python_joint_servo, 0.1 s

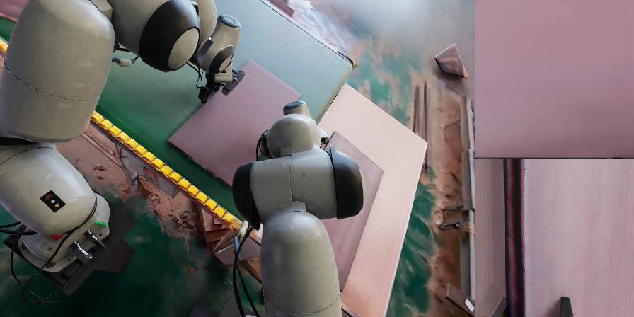R joints 53 59 -40 -95 -7 125 29, 614 -248 -12, -2 -70 -71, -2 -71 70, 39. L joints -6 36 6 -109 -6 144 92, 628 301 4, 0 0 -100, -100 -2 0, 89. Camera -4 1 800, 51 5 -86, 53 -80 27
right.servo_j([0.929, 1.034, -0.706, -1.651, -0.118, 2.174, 0.505])
right.gripper.move(0.039)
left.servo_j([-0.103, 0.623, 0.105, -1.904, -0.099, 2.519, 1.602])
left.gripper.move(0.089)

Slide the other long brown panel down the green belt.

right.servo_j([0.938, 1.028, -0.712, -1.656, -0.125, 2.162, 0.506])
right.gripper.move(0.000)
left.servo_j([-0.100, 0.626, 0.106, -1.900, -0.098, 2.516, 1.608])
